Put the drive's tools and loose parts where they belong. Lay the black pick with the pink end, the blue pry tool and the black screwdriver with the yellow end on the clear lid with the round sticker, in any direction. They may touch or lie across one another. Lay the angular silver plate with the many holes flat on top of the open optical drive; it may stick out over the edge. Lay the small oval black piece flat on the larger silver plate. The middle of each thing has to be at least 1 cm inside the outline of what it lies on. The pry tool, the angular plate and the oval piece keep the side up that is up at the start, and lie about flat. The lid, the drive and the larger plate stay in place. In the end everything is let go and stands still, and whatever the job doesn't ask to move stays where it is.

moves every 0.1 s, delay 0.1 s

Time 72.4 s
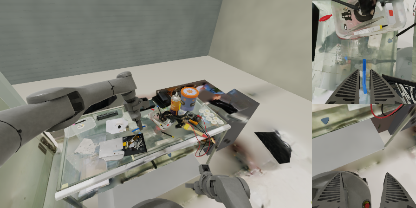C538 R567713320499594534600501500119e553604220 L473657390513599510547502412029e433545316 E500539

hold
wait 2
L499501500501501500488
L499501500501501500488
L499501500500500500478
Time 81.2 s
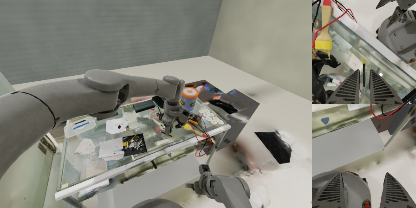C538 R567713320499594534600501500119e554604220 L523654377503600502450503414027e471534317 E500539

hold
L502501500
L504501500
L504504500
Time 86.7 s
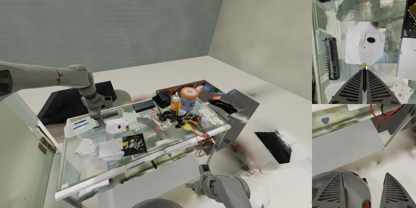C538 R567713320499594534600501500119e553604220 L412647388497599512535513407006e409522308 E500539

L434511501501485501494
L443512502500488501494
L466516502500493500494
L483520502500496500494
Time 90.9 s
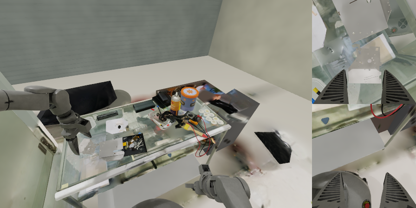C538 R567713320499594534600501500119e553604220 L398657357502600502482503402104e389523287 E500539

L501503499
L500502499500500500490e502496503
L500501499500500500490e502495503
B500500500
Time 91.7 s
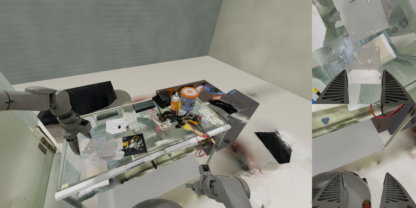C538 R567713320499594534600501500119e553604220 L398658357502600503482503402100e390522288 E500539

L500500498499500500494
L500499498499500500494
L501499499500500500484
L501500500500500500488
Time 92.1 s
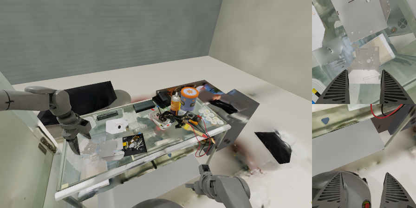C538 R567713320499594534600501500119e553604220 L398658357502600502482502402091e390522288 E500539

L500500500500500500494
L499500500500500500494
L499500500500500501494
L499499500500500501504
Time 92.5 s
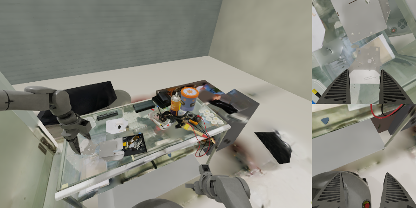C538 R567713320499594534600501500119e553604220 L399658357503600502482502402088e390522288 E500539

L499498500
L499492500
L499486500
L499486501
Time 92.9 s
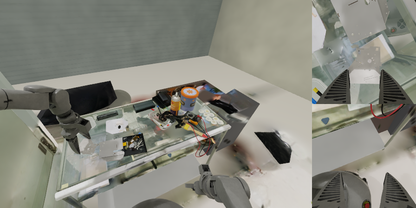C538 R567713320499594534600501500119e553604220 L399656356502600502482502402088e389521287 E500539

L499488502
L500493501e501492502
L500497501e502494503
L503495506
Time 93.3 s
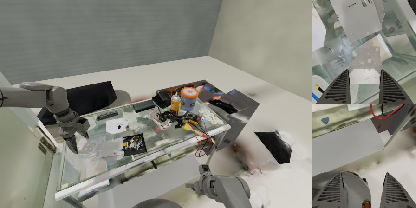C538 R567713320499594534600501500119e553604220 L398653355501600501482501402088e389519286 E500539

L503498504
L502500501
L502500501
hold
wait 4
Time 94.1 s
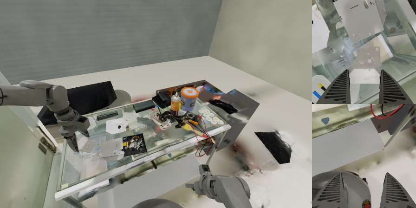C538 R567713320499594534600501500119e553604220 L398652356502600502482502402088e389518286 E500539

L500497501
L500494501
L503494499
L505496499499502500500
L521498499499508500500
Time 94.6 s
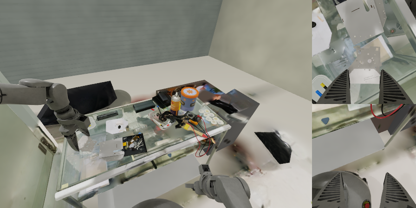C538 R567713320499594534600501500119e553604220 L400650357502600502482502402088e389518286 E500539

L537500500500513500500
L555500499500519500500
L565501499500523500500e517493523
L562502500500522500500e520494525
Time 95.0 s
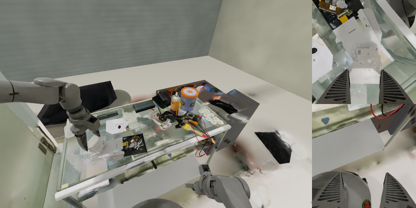C538 R567713320499594534600501500119e553604220 L417649356503600501463502407088e392517290 E500539

L554501502501520500500
L534508501501513500500
L518514499500507501500
L506513499499503501500
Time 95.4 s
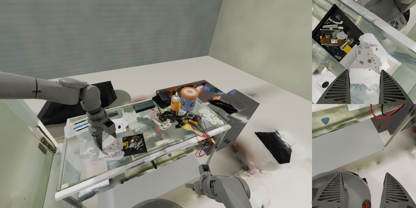C538 R567713320499594534600501500119e553604220 L437651356504600501444503417088e398516297 E500539

L500509501
L498505500500500500514
L499503499500500500514
L498502499500501500510
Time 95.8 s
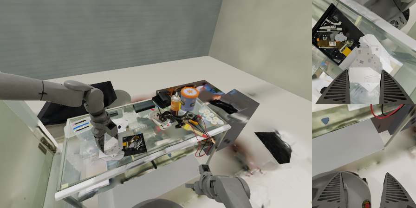C538 R567713320499594534600501500119e553604220 L438654356504600501443503418095e399517299 E500539

L498502499
L498501499
L498501500
hold
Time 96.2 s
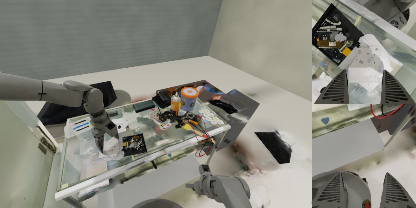C538 R567713320499594534600501500119e553604220 L438654356504600501442503418100e399517299 E500539

hold
hold
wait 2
L499496500
L499491500
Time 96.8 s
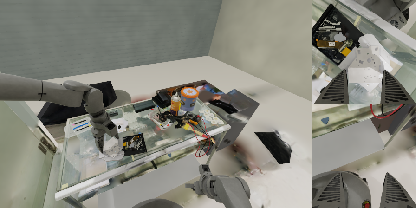C538 R567713320499594534600501500119e553604220 L438654356504600501442503419100e399517299 E500539

L501474501500500500519
L501459501500500500519
L502456503501499500510
L503460503
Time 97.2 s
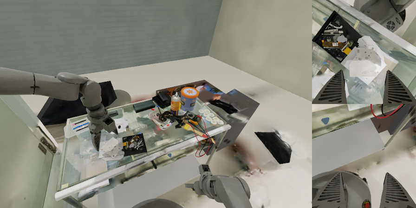C538 R567713320499594534600501500119e553604220 L437643356503600500441502419117e397513296 E500539

L502477503
L502491503
L502498500
L502499499
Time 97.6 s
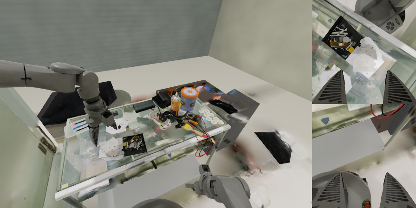C538 R567713320499594534600501500119e553604220 L437636356503600501442503419118e395509293 E500539

L502499499
L502499500
hold
hold
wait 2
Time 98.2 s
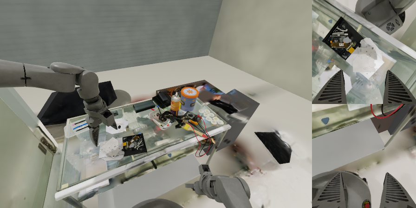C538 R567713320499594534600501500119e553604220 L438635356503600501442503418118e395509293 E500539

hold
hold
hold
hold
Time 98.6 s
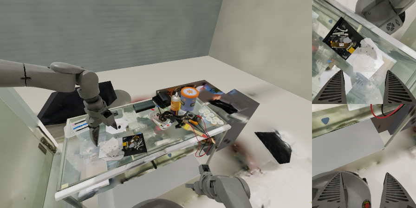C538 R567713320499594534600501500119e553604220 L438635356503600501442503418118e395509293 E500539

hold
hold
hold
hold
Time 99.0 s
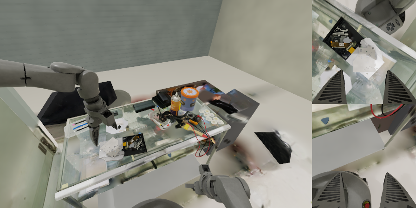C538 R567713320499594534600501500119e553604220 L438635356503600501442503418118e395509293 E500539

hold
hold
hold
hold
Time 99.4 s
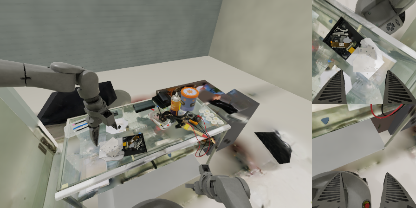C538 R567713320499594534600501500119e553604220 L438635356503600501442503418118e395509293 E500539

done
